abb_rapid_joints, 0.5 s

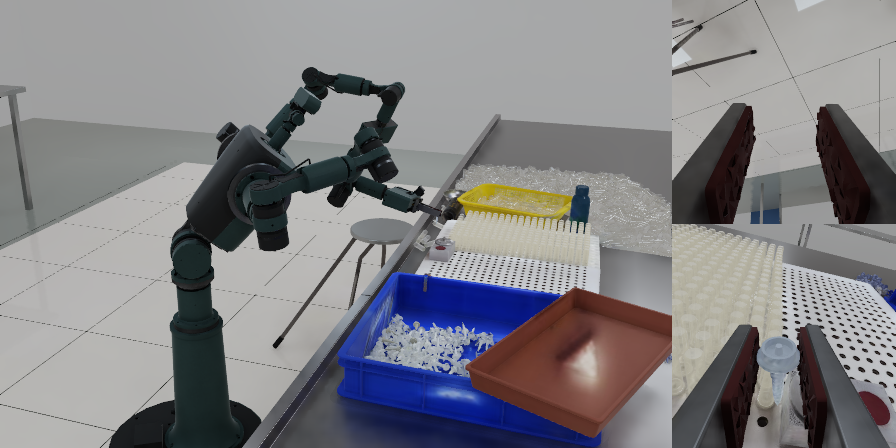R joints 47 110 137 82 54 -105 -50, 741 -161 145, 80 -55 -25, -51 -83 22, 14. L joints -84 81 47 -66 -138 109 23, 665 362 173, -30 34 -89, -82 -58 5, 23. Base. Camera 29 -2010 826, 21 92 -34, 98 -22 0
T_ROB_R: MoveAbsJ [47.3,110.1,137.3,82.3,54.2,-105.4,-49.9], vmax, fine, tool0;
T_ROB_R: g_MoveTo 14.4;
T_ROB_L: MoveAbsJ [-84.4,80.9,47.2,-65.6,-137.7,109.0,22.9], vmax, fine, tool0;
T_ROB_L: g_MoveTo 23.4;
Set_base [0.0,0.0,0.0];

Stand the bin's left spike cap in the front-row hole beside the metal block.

T_ROB_R: MoveAbsJ [42.7,110.7,133.8,79.2,51.8,-104.0,-48.4], vmax, fine, tool0;
T_ROB_R: g_MoveTo 9.9;
T_ROB_L: g_MoveTo 21.5;
